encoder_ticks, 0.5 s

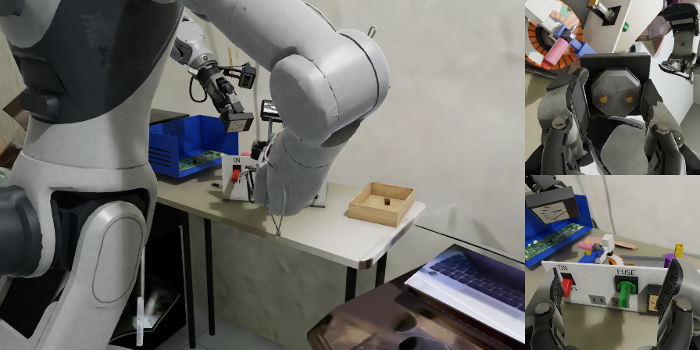R joints -104 -27 51 -110 -51 3 -42, 304 -164 172, 77 63 5, 63 -77 -10, 92. L joints -27 -61 51 -101 -59 -15 -19, 363 2 214, -4 -73 -68, -40 -61 68, 44. Camera -517 -756 445, 75 58 -32, 61 -79 0
859,1743,2625,802,1468,2079,1567,92,1741,1354,2624,896,1382,1877,1831,44

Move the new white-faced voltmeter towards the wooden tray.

884,1760,2598,780,1391,2179,1585,93,1743,1353,2623,894,1380,1877,1832,0
